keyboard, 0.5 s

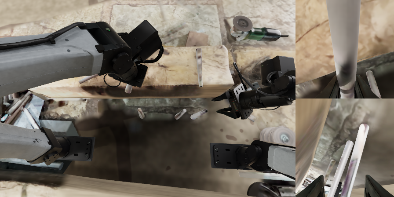R 248 515 118, -52 85 6, 40 30 -86, 45. L -66 456 208, 0 97 26, 94 9 -34, 19. Camera 533, -2 96 27, 100 2 0

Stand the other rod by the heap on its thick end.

R> a4 r12 w11 i7 q6 l7 x9 L> d43 f5 s43 i10 e1 l2 x19
